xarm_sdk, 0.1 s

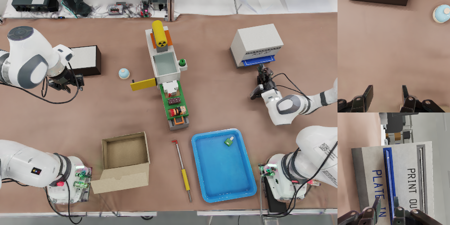R 555 -501 71, 99 15 0, 1 -5 100, 22. L 333 445 252, 0 0 -100, 22 -98 0, 46. Camera -86 18 1053, 35 1 -94, -1 -100 -1
right.set_servo_cartesian([554.8, -500.9, 70.6, 89.8, -3.2, 98.5])
right.set_gripper_position(224)
left.set_servo_cartesian([332.6, 445.2, 252.2, 179.8, 0.1, 12.6])
left.set_gripper_position(471)

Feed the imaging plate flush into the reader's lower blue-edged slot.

right.set_servo_cartesian([551.0, -502.2, 75.0, 89.6, -12.1, 98.6])
right.set_gripper_position(220)
